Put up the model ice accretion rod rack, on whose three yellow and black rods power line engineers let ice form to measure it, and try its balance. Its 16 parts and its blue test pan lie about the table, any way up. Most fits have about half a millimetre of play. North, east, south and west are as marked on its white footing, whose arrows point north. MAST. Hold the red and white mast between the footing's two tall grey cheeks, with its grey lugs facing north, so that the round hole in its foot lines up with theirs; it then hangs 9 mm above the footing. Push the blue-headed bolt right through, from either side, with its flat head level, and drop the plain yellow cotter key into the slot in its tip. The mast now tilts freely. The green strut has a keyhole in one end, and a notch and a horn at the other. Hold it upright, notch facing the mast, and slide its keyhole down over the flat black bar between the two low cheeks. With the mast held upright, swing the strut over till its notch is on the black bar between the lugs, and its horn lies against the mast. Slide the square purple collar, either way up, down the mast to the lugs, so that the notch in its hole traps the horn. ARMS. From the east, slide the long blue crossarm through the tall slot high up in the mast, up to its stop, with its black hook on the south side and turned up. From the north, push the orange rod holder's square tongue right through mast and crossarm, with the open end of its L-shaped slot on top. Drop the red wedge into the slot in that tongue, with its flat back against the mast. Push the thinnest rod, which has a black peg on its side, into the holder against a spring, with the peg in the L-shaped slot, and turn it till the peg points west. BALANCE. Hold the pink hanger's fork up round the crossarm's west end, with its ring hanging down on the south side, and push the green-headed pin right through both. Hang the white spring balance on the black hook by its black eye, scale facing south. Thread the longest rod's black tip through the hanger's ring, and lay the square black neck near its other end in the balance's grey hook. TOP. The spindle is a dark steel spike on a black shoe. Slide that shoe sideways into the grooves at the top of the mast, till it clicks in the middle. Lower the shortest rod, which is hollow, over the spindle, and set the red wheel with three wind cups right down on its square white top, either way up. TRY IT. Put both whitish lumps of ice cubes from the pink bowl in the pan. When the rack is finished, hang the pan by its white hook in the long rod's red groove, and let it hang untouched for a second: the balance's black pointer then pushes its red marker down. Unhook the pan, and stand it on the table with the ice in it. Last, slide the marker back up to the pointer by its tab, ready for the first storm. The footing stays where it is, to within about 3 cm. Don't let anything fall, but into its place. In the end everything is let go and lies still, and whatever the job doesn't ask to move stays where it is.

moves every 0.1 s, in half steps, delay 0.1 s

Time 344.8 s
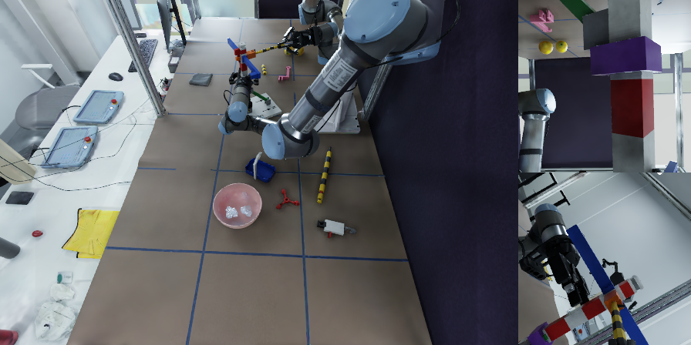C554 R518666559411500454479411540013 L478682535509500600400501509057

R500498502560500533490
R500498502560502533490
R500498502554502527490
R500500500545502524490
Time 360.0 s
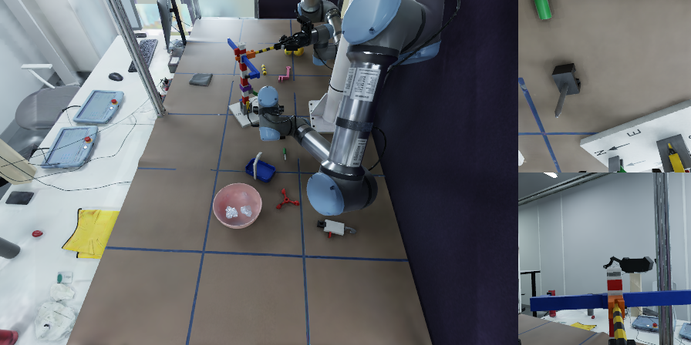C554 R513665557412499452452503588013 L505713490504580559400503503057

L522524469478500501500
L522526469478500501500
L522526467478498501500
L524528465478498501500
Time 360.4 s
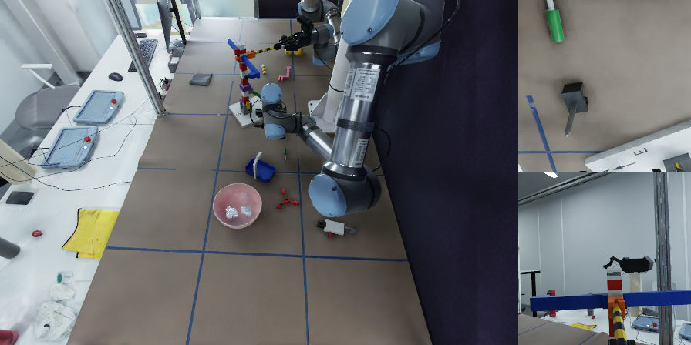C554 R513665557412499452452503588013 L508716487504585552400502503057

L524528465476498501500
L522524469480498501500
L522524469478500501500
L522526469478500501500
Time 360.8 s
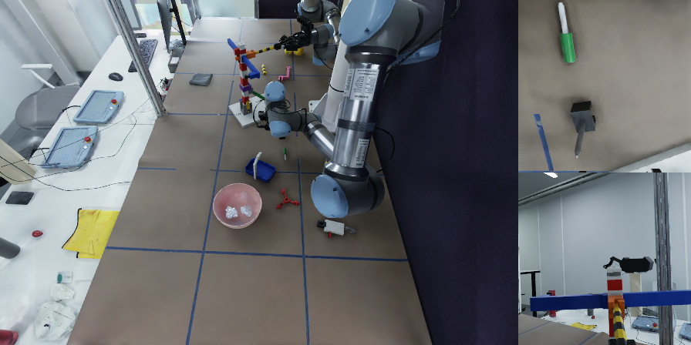C554 R513665557412499452452503588013 L511720483503590544400502502057

L522526467478500501500
L524528465476500501500
L524528465476498501500
L520524469480498501500
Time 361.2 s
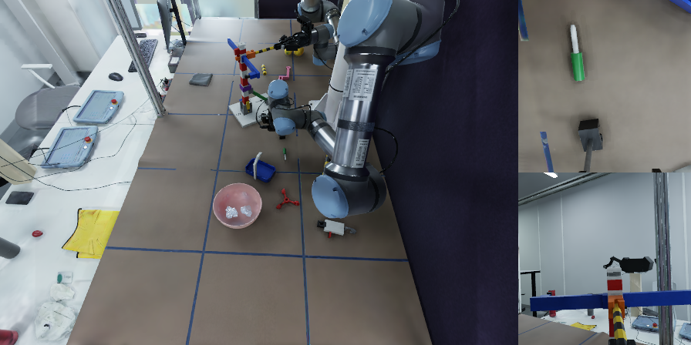C554 R513665557412499452452503588013 L514723479503594535400502501057

L520524469480498503500
L522524469478500503500
L522526467478500501500
L522526467478500501500
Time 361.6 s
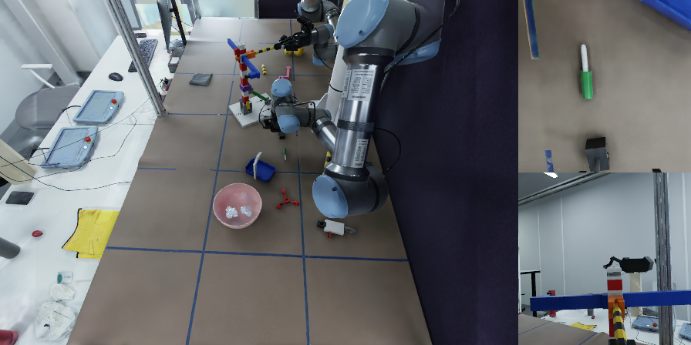C554 R513665557412499452452503588013 L517726476502596527400501501057

L522524467478500501500
L520524469480498501500
L517518475484498501500
L515516477486498501500
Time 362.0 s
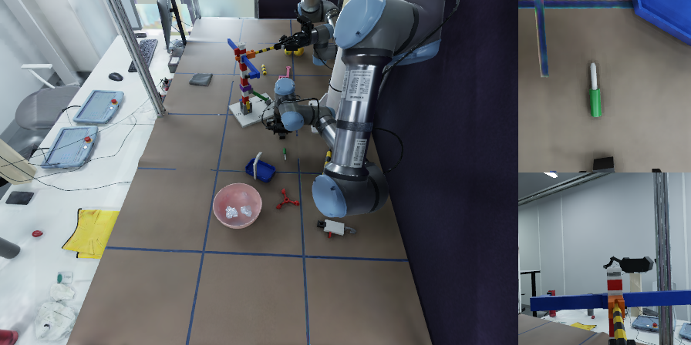C554 R513665557412499452452503588013 L520728472501598518400501500057

L513516479486500501500
L513514481486500501500
L511514481488500501500
L511512483488500501500
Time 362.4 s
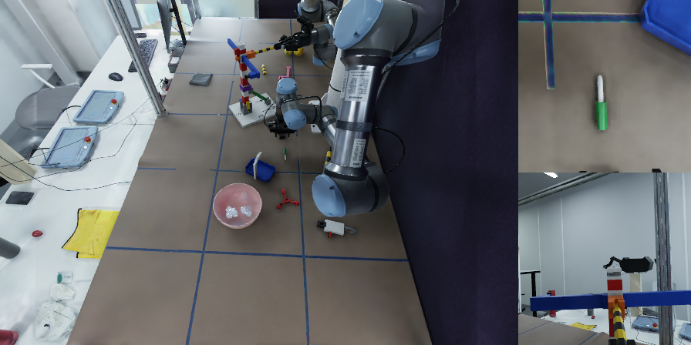C554 R513665557412499452452503588013 L521730469501599513400501500057

L509512485490500501500
L509510487490500501500
L507510488492500500500
L507508490492500502500
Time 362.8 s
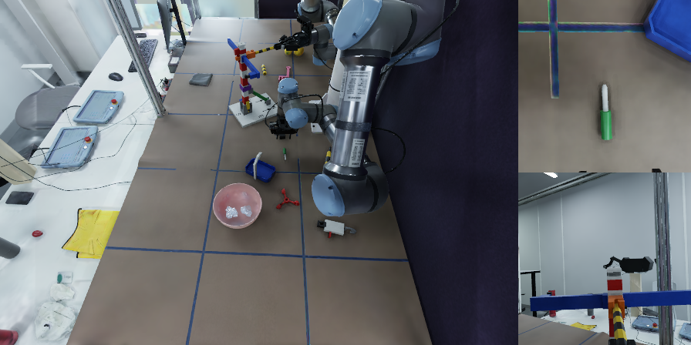C554 R513665557412499452452503588013 L523732467501600508400501500057

L505508490494500502500
L506508492494500502500
L506506492494498500500
L504506492
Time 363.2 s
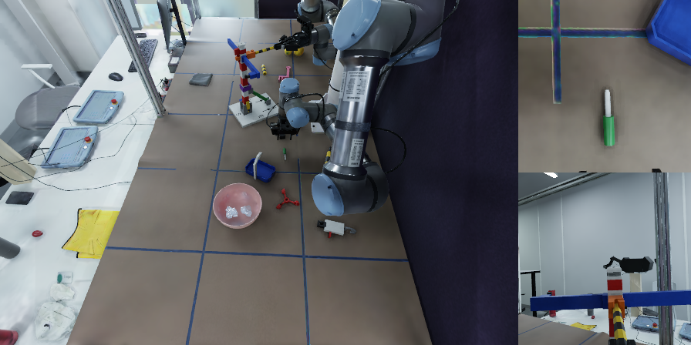C554 R513665557412499452452503588013 L524733466500600505400500500057

L504506492
L502504494496500500500
L502504494
L504504494496500500500
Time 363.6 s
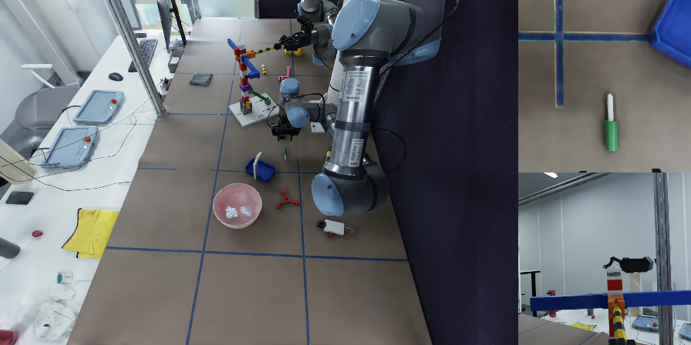C554 R513665557412499452452503588013 L524733465501600503400501499057

L504504496
L504504496496500500500
L504504496
L502504494494500500500
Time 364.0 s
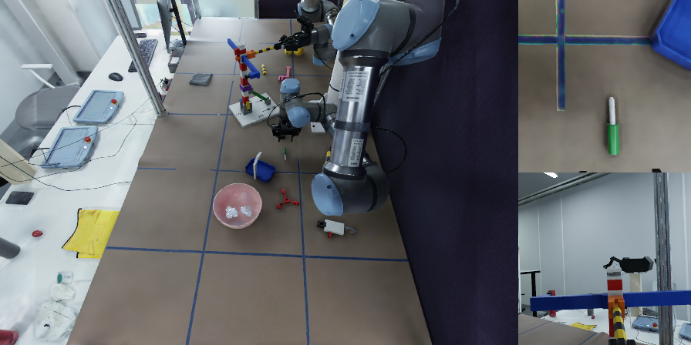C554 R513665557412499452452503588013 L525734465501600502400501500057

L502504494
L502504494
L502504496
hold
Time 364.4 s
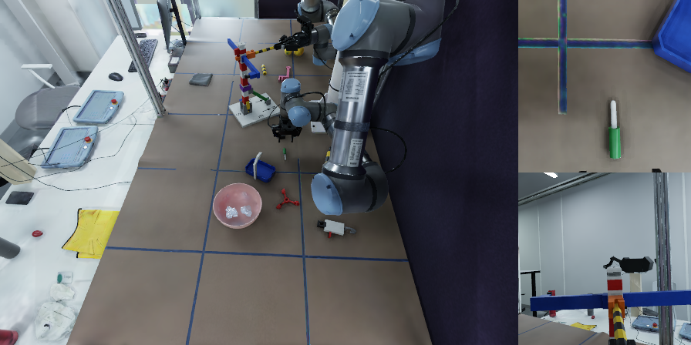C554 R513665557412499452452503588013 L525734464501600500400501500057

hold
hold
hold
R500500500500500500525
R500500500500500500525
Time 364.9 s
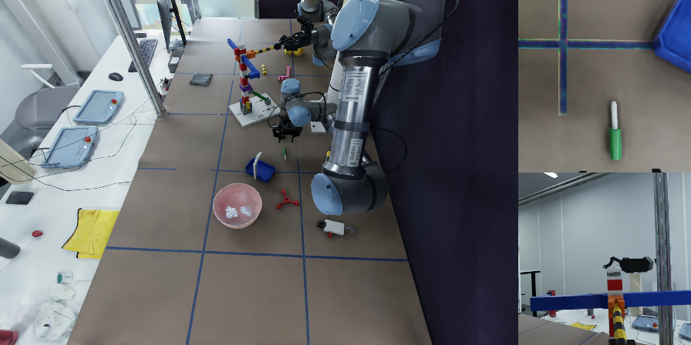C554 R513665557412499452452503588013 L525735464500600500400500500057

R500500500500500500525
R500500500500500500525
R500500500500500500515
hold
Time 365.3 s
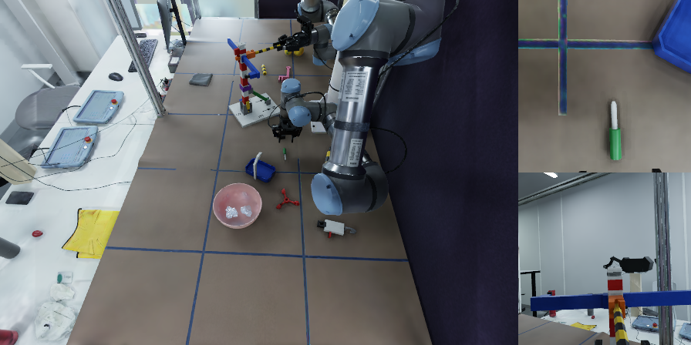C554 R513665557412499452452503588037 L525735464500600500400500500057

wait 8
R510502505
R521502513
R525502515
R531504518502498500500
R533504522504496500500
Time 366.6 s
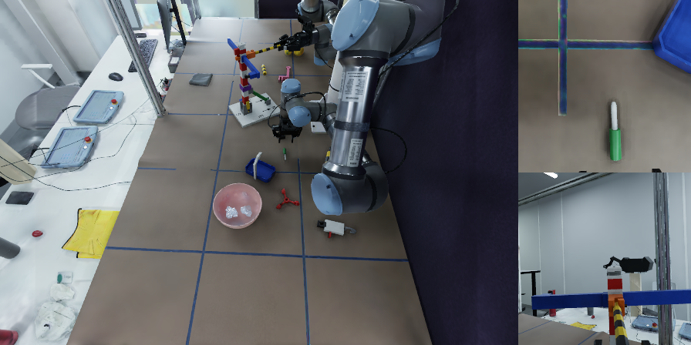C554 R515666558412498452452503588037 L525735464500600500400500500057

R535506524506496502500
R538508528506494502500
R533508524506494502500
R529514526510490501500
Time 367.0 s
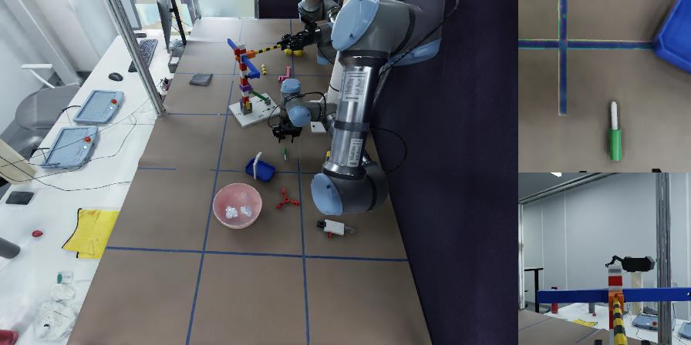C554 R519667561413499450450501587037 L525735464500600500400500500057

R524520529516486501500
R522524529520482501500
R515524525520484501500
R511526525522480503500
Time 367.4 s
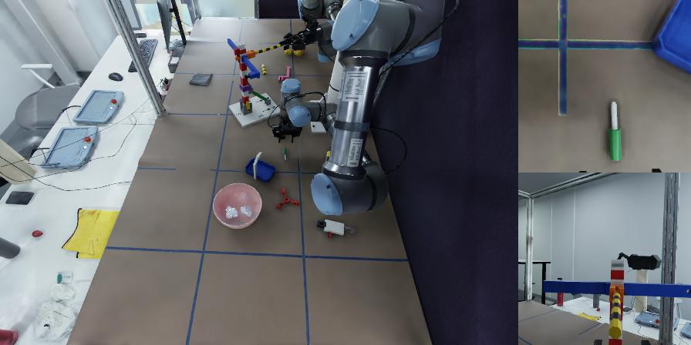C554 R522669564416502446446495584037 L525735464500600500400500500057

R507530526524478503500
R503532528528476503500
R501528524524480503500
R499530526526480503500
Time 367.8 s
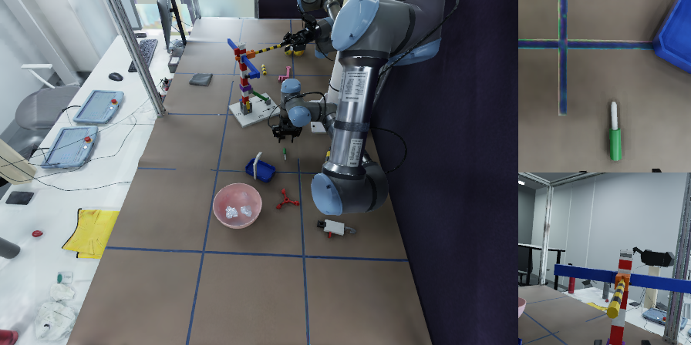C554 R523672567421506439439487578037 L525735464500600500400500500057

R499532526526478503500
R499534528530476502500
R499530524524480503500
R499532526526478503500
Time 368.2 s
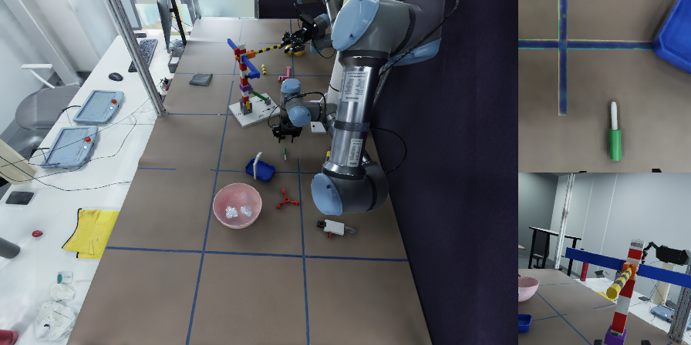C554 R523676570426513433433478570037 L525735464500600500400500500057

R499532526526478503500
R499534528530476502500
R499530524524480501500
R499530526526482497500
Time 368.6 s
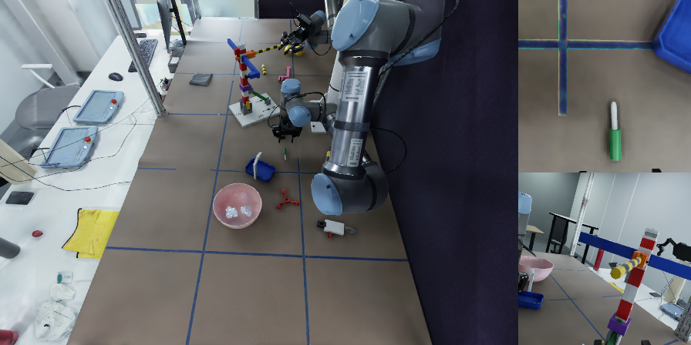C554 R523680573433519429427469561037 L525735464500600500400500500057

R499532526528484493500
R499536528532484490500
R501528524526488491500
R501530526527490487500
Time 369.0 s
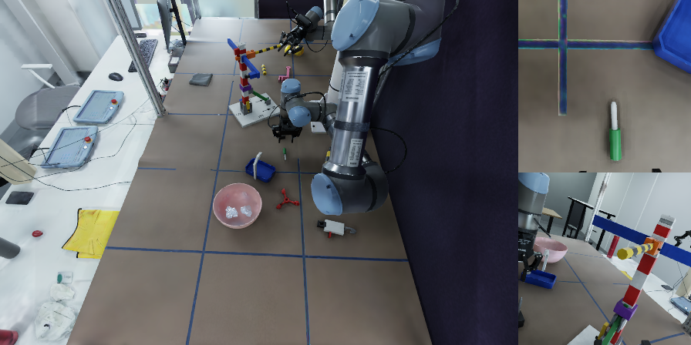C554 R523684576439529427422464551037 L525735464500600500400500500057

R501532528529492482500
R500534530531494478500
R500538532533496476500
R500538534535496474500
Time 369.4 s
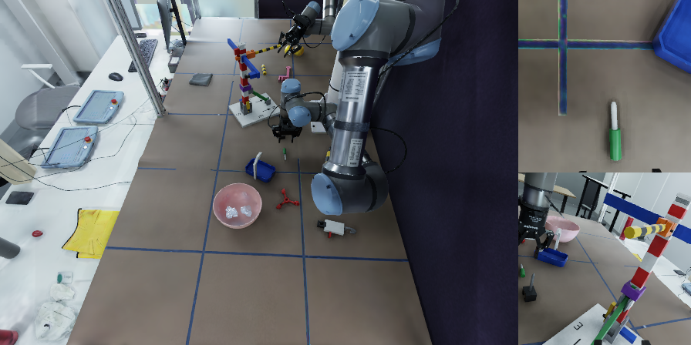C554 R523688579444542429418464544037 L525735464500600500400500500057

R500540534537496474500
R500540534537496472500
R500540534537496472500
R500538534537496472500
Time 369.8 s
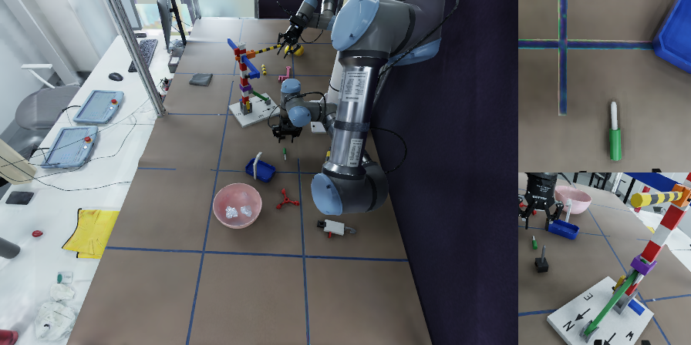C554 R523693582450558435413467537037 L525735464500600500400500500057

R500538536537496472500
R500538536536498470500
R500536534537498472500
R500536534534502470500
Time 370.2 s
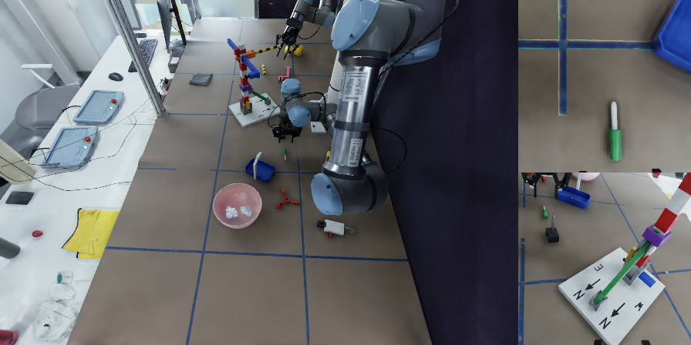C554 R523698587459572444409472531037 L525735464500600500400500500057

R502536534534504468500
R502534532530506470500
R502534532530512466500
R502534532528518464500
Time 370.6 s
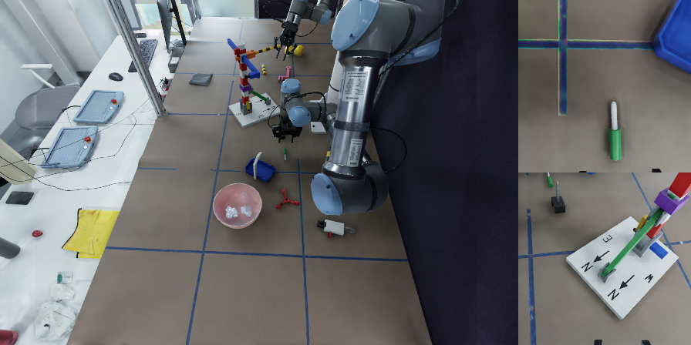C554 R523702591468584456406480528037 L525735464500600500400500500057

R499528526524518469500
R499528528524522467500
R499530528526524467500
R501526526522522469500
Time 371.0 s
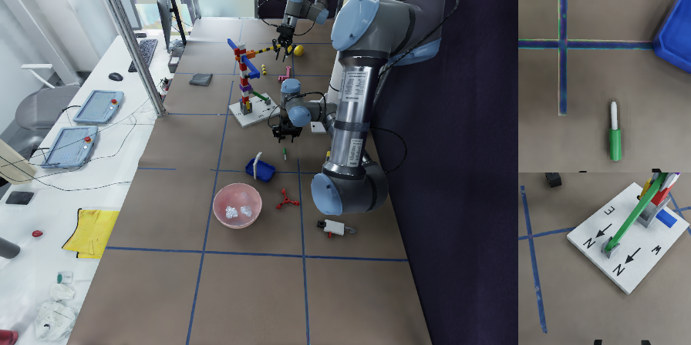C554 R523707594478592468406489533037 L525735464500600500400500500057

R501528526524524467500
R501532528526524467500
R501528526522522469500
R501530528524524469500
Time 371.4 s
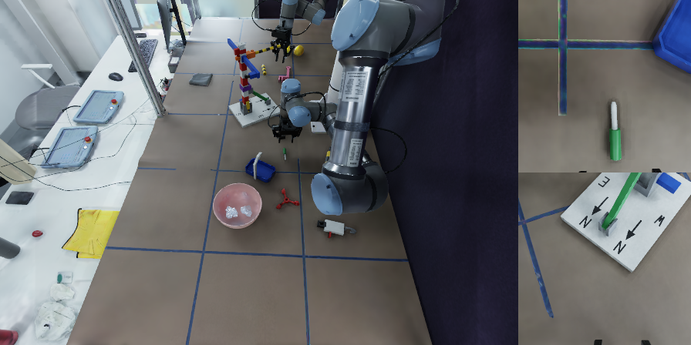C554 R523710597488597479409498542037 L525735464500600500400500500057

R502532530526526467500
R499528526522522469500
R499530528524524467500
R499530528524526467500
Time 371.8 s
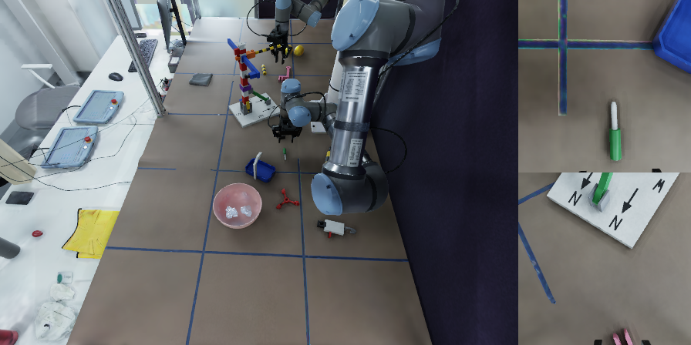C554 R524714601500600490414505550037 L525735464500600500400500500057

R501528526522524469500
R501530526522526469500
R501530528524530467500
R501526524520526471500
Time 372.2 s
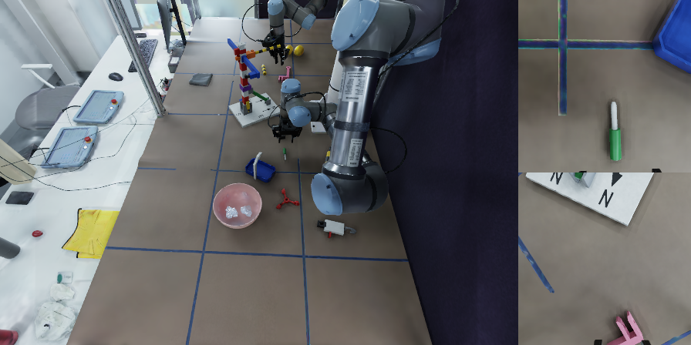C554 R524717604513599499420511560037 L525735464500600500400500500057

R499528526520532471500
R499528526518538469500
R499524520515532475500
R499526522515538475500
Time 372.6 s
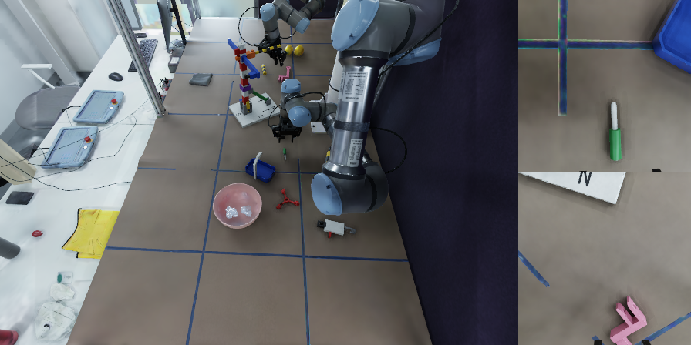C554 R524721607526597505430515570037 L525735464500600500400500500057

R501528524517542473500
R501522520513534479500
R501524522515538477500
R499526522515542475500
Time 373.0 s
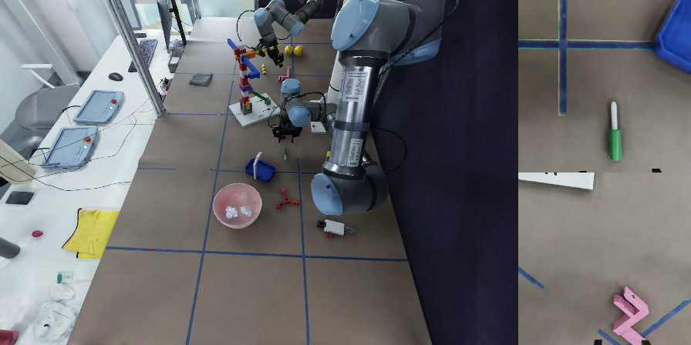C554 R524724610536593506444517581037 L525735464500600500400500500057

R499522518513534479500
R499524520513538477500
R499524520513538477500
R499522518511536479500
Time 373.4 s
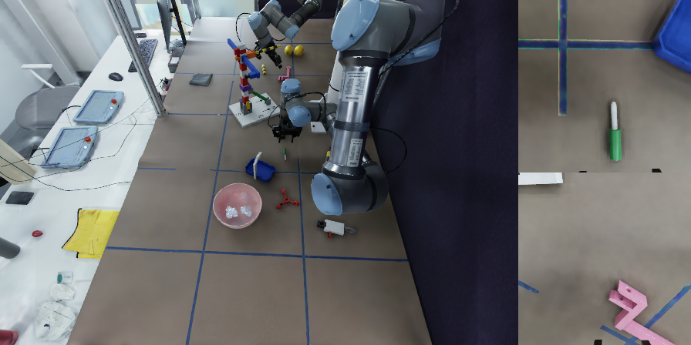C554 R524727612546589505459516590037 L525735464500600500400500500057

R499522518513536479500
R499522518511534479500
R499520516511532479500
R499518514509528481500
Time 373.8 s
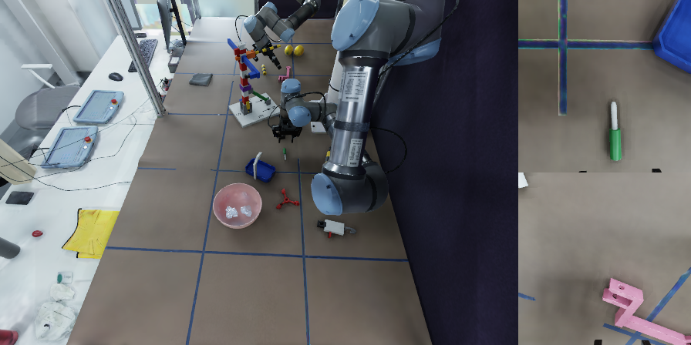C554 R524730614554584502474515595037 L525735464500600500400500500057

R499516514509526483500
R499516512509524485500
R499514512509522487500
R499514512507522488500
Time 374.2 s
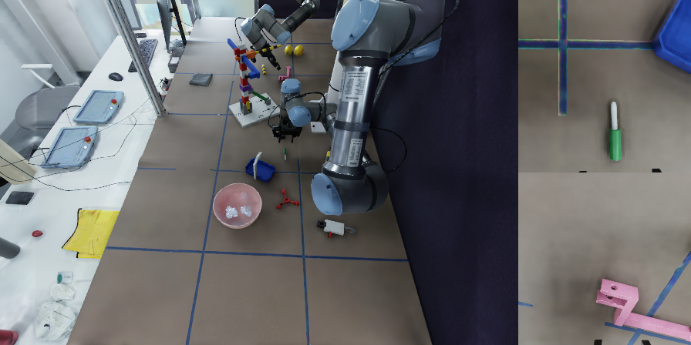C554 R524732616560580499486513598037 L525735464500600500400500500057

R501512510507520488500
R501510510505518490500
R500508506506514492500
R498508506504512494500
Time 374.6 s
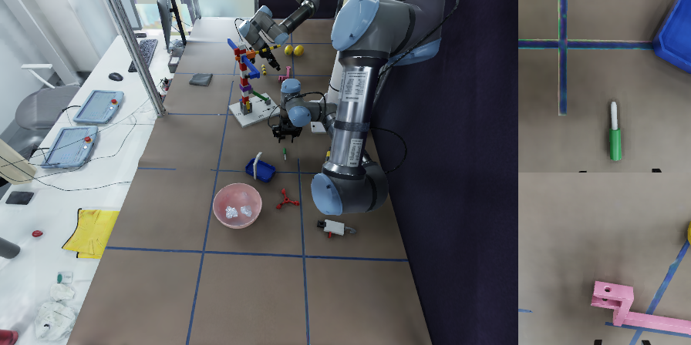C554 R524733617564577496494510599037 L525735464500600500400500500057

R498506506504510494500
R498506506504510494500
R498506506504510494500
R498506506504510494500
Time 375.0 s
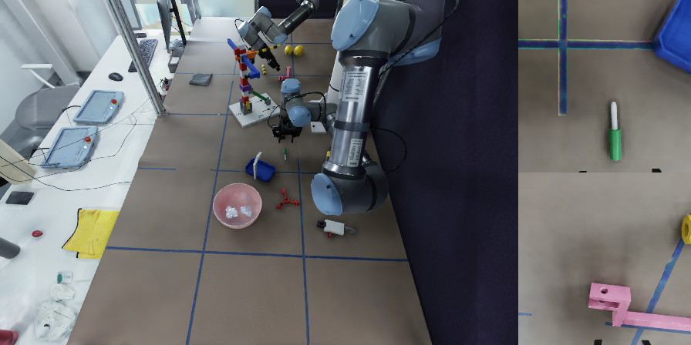C554 R524734618565575494499509600037 L525735464500600500400500500057

R498506504504510494500
R498506504504510494500
R498506504504510494500
R498506504504510494500
